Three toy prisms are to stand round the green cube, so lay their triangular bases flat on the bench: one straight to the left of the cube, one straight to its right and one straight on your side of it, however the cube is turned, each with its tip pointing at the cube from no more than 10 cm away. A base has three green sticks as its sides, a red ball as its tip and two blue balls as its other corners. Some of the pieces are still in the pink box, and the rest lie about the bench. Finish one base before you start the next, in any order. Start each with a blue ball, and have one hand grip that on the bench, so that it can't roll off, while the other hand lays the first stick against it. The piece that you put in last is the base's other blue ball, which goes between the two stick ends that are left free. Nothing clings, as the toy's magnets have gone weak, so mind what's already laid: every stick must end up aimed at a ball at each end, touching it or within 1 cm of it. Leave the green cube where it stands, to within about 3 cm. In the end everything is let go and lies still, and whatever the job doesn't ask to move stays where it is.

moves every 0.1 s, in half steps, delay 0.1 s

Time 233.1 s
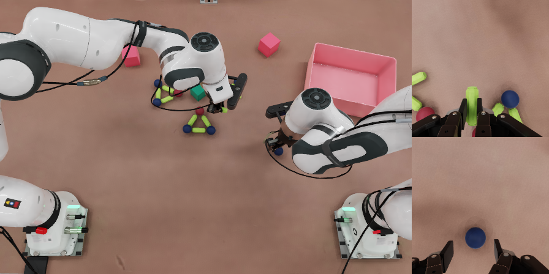C569 R562743333499600499596501526059e615587284 L509735370516599495459502409017e395620338

R504494498 L555502565492514496490
R504492500 L551502551492512496490
R502494500 L551516551492512496490
R502494500 L551528553492512496490
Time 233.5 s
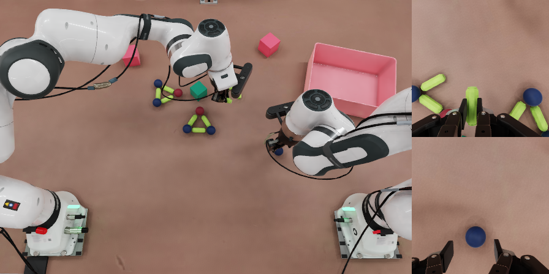C569 R563743333499600500596501527059e616587283 L514735379516598494455502411017e399627341

R500498500 L545528547492512496490
L541540539494510496490
L532548528494508496490
L524538516494508496490
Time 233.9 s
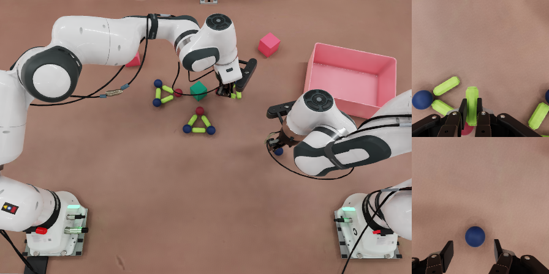C569 R563742333499600501596501526059e616586282 L518740387516598492452501412017e404636343

L518536510496506496490
L512530506496506496490
L510518504498506496490
L508516506498506496490
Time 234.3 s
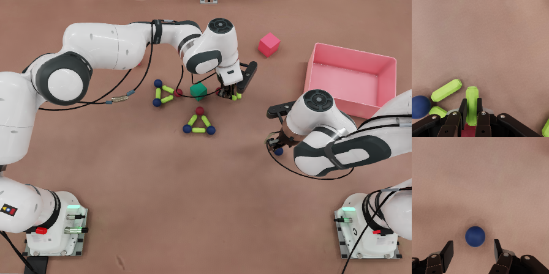C569 R563742333499600501597501526059e616586282 L520747388516598490451499413017e407643344

L508512506498504496490
L508510506500504496490
L506510506500504496490
L506510506500504494490
